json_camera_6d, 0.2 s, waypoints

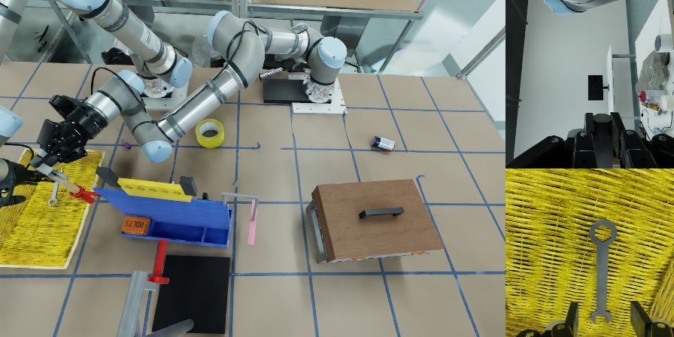R -689 40 780, -11 19 98, -97 17 -15, 51. L -483 -10 539, -44 77 -46, -5 49 87, 19. Camera 813, 5 -48 -87
{"right": {"position": [-0.689, 0.040, 0.780], "rotation": [0.193, 0.967, -0.165, -0.974, 0.170, -0.148], "gripper": 0.051}, "left": {"position": [-0.483, -0.010, 0.539], "rotation": [-0.898, -0.405, 0.171, -0.054, 0.487, 0.872], "gripper": 0.019}}

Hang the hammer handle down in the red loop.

{"right": {"position": [-0.689, 0.041, 0.779], "rotation": [0.188, 0.966, -0.178, -0.975, 0.162, -0.154], "gripper": 0.050}, "left": {"position": [-0.485, 0.009, 0.574], "rotation": [-0.899, -0.405, 0.168, -0.056, 0.486, 0.872], "gripper": 0.000}}
